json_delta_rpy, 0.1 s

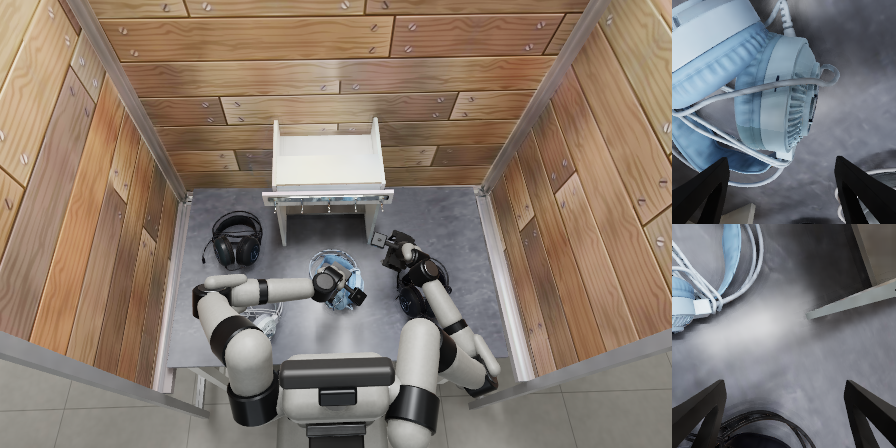R 468 -184 171, 40 37 -84, 90 -34 28, 74. L 360 0 133, 11 6 -99, -80 59 -6, 67. Camera -105 16 1394, 48 -2 -88, -2 -100 2

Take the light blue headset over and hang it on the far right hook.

{"right": {"position": {"x": 0.4, "y": 0.4, "z": -0.1}}, "left": {"position": {"x": -0.1, "y": -0.8, "z": 0.1}, "rotation": {"roll": 0.2, "pitch": 1.4, "yaw": -0.1}, "grip": 0.77}}
